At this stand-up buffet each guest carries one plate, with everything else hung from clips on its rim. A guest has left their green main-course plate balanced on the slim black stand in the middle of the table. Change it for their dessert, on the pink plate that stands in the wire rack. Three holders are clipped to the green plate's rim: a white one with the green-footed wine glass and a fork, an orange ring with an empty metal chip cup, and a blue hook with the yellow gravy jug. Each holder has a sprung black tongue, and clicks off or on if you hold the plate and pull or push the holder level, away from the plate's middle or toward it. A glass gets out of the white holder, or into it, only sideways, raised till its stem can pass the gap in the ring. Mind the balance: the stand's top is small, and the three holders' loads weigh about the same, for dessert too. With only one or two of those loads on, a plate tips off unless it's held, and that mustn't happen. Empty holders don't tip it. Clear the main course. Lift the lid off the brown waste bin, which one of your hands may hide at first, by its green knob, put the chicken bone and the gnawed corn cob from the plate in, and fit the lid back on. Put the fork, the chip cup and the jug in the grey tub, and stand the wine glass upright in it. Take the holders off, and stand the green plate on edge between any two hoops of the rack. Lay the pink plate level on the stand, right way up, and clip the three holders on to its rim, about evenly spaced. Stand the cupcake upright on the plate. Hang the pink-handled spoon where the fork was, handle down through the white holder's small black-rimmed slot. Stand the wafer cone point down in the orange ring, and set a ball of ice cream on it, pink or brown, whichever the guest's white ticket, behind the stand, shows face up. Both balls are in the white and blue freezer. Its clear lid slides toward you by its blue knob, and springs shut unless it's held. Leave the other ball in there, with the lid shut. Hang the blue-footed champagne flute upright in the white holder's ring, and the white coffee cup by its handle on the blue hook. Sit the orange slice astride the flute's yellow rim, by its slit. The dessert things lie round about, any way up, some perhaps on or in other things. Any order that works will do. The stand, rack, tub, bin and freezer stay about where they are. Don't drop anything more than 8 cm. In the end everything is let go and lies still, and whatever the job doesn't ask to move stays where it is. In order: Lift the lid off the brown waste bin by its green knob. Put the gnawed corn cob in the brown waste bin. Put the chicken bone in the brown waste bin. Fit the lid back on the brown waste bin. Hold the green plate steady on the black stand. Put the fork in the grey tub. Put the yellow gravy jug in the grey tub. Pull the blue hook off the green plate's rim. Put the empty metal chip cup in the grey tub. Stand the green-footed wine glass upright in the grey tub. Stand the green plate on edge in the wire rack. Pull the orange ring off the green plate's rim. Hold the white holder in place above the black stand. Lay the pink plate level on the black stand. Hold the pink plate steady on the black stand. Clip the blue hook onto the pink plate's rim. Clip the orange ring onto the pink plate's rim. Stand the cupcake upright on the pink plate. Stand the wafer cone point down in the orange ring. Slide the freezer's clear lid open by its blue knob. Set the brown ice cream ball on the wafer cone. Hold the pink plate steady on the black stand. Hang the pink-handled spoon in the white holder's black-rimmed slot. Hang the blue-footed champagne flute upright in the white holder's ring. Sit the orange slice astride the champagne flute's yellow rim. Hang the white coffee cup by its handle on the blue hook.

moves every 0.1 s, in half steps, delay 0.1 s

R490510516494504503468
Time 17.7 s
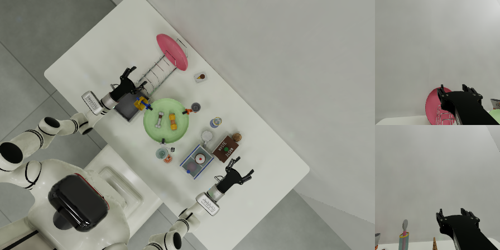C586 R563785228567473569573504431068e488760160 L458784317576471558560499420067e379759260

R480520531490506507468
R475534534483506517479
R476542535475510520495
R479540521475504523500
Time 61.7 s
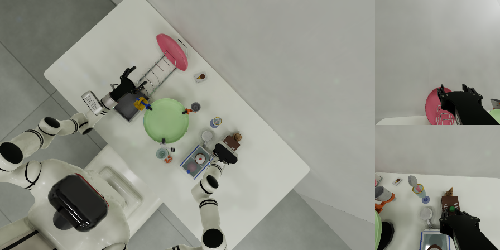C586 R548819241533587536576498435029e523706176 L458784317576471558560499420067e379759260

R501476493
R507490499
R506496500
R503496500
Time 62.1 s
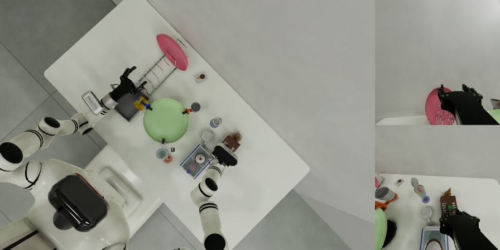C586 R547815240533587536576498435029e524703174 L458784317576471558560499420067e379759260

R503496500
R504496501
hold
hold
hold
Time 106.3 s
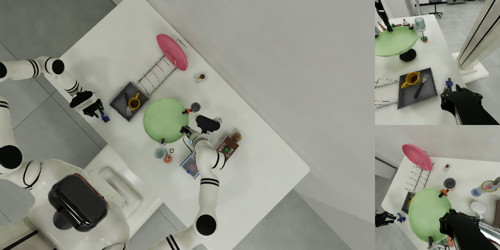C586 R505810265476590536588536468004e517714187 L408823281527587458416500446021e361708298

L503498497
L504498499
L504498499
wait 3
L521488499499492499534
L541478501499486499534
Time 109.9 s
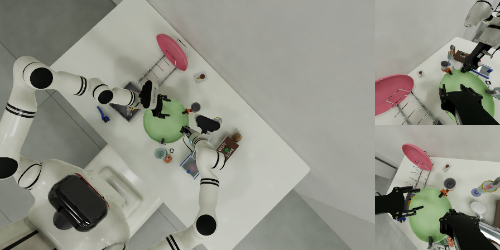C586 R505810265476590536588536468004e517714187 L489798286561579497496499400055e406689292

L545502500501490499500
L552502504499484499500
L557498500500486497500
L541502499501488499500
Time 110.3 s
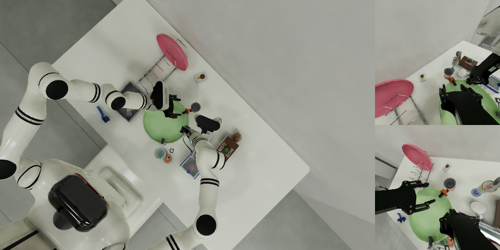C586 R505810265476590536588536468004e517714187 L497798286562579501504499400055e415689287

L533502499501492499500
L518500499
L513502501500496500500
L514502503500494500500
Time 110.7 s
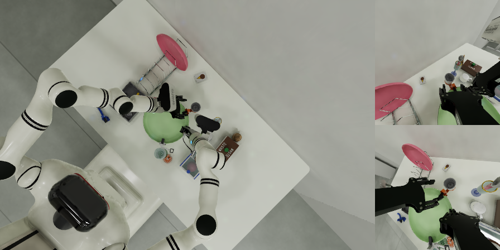C586 R505810265476590536588536468004e517714187 L503798286562578505510499400055e420689282

L518500501
L516502501500496500500
L514502500500494500500
L516502499
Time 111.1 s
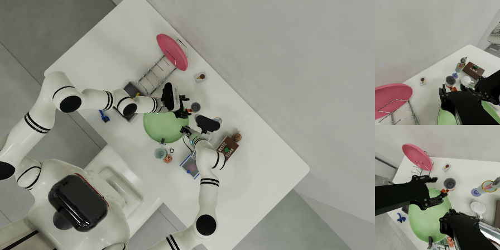C586 R505810265476590536588536468004e517714187 L506798286562578507513498401055e423690280

L516500501501496499500
L507502501
hold
hold
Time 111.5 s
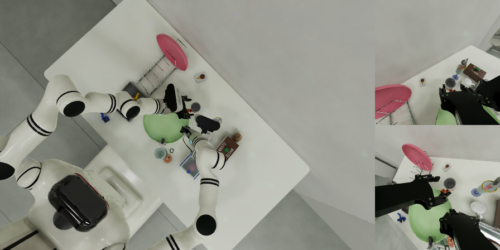C586 R505810265476590536588536468004e517714187 L508798286563578509516498401055e425690277

hold
L508510503
L516520501500500503500
L521532501
L525540500
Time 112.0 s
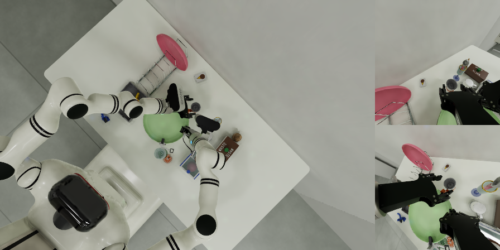C586 R505810265476590536588536468004e517714187 L511800287562578509516499401055e427693276

L520534500
L510528499
L506516500
L503512500
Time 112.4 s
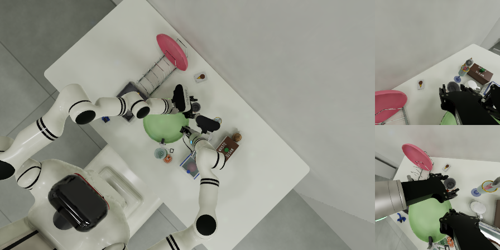C586 R505810265476590536588536468004e517714187 L515805287562578509516499401055e429700273

L500506500499500501471
L499504501499500501471
L499502501500500500481
L499502501500500500487
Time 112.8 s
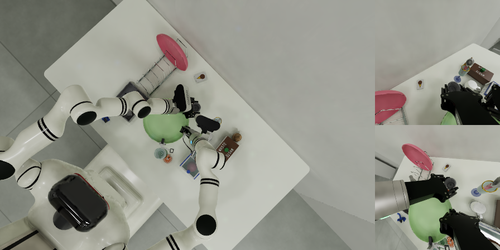C586 R505810265476590536588536468004e517714187 L515806287561578508516498401041e430701273

L499502501500500500487
L499502501500500500487
L499488501
L499476501
L501456501
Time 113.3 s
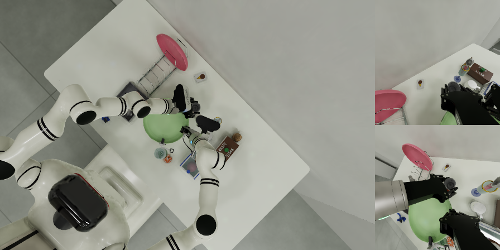C586 R505810265476590536588536468004e517714187 L515806287561579508516498401041e429700273

L503442503
L506448503
L504458504
L501478501
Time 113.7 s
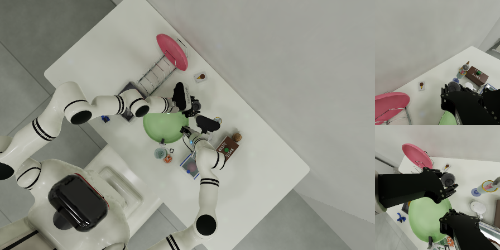C586 R505810265476590535588536468004e517714187 L515797287561579508516498401041e429692273

L503490503
L501496501
L501496501
L503496503
L503496503
L503496503
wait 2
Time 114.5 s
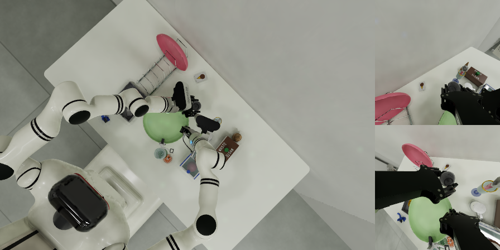C586 R505810265476590535588536468004e517714187 L515795287561579508516498401041e429690273

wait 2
L497490506499508499490
L494482511497514500490
L482472530496520499490
L472466534494528497490
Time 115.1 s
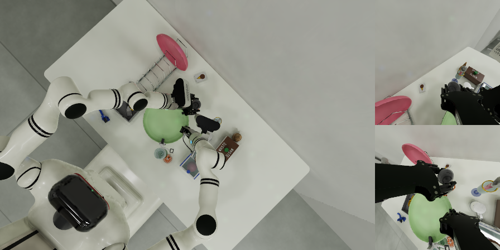C586 R505810265476590535588536468004e517714187 L514791288562578500504497400041e423690279

L449476537494520500490
L434490530497510500490
L438498517497508500490
L438498520497506500490
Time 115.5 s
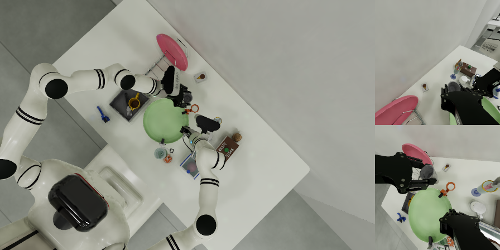C586 R505810265476590535588536468004e517714187 L505788294562578492493495400041e412690289

L434498521500506500490
L425502518499506501490
L456500513
L456500513500504500490
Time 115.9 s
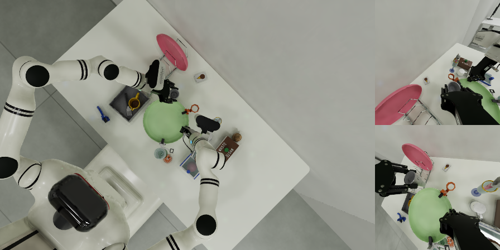C586 R505810265476590535588536468004e517714187 L492787298562578489489494401041e400689295

L442498510500508500490
L425502521499506501490
L456500513
L456502510499504499490
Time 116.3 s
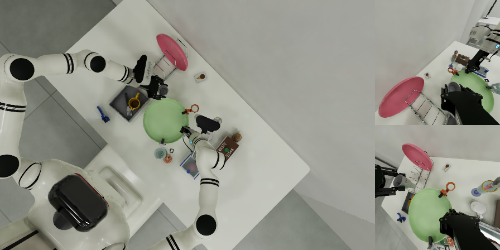C586 R505810265476590535588536468004e517714187 L481787301561578487485495401041e391689298

L443500509499508499490
L424502520499504501490
L455500511
L456504510500504500490
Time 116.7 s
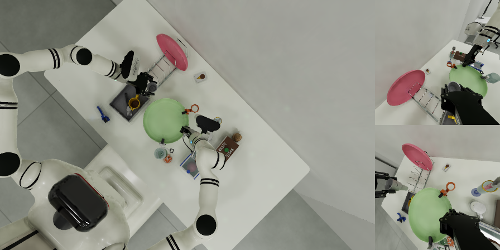C586 R505810265476590535588536468004e517714187 L470787304561578484482494402041e381690299

L443506509500508500490
L429512517
L438522514500502500490
L441536511
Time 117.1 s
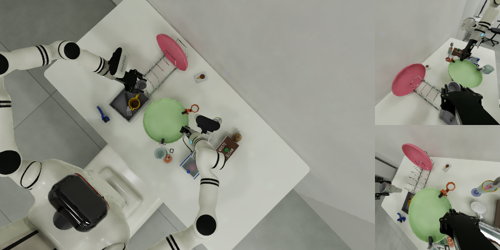C586 R505810265476590535588536468004e517714187 L458789307561577482478495403041e372692300

L445538507
L453546504501498501490
L460554500
L459562496501498501490
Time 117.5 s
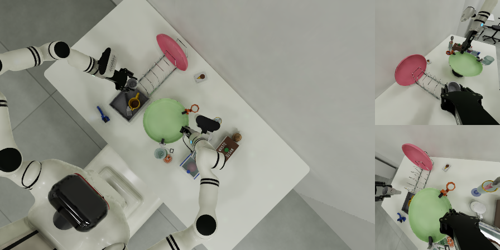C586 R505810265476590536588536468004e517714187 L448798309560578484478497402041e366698299

L465566496
L470568496500496500490
L483546494
L493540493
